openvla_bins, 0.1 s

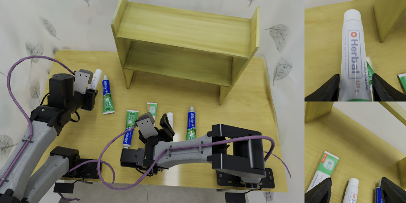R 21 66 818, 10 -70 70, 83 -33 -45, 56. L -229 -38 831, 22 -33 92, 96 24 -15, 37. Camera 893, -2 -41 -91

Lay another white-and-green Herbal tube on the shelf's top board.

127 131 128 127 125 131 158 131 127 121 130 129 130 85
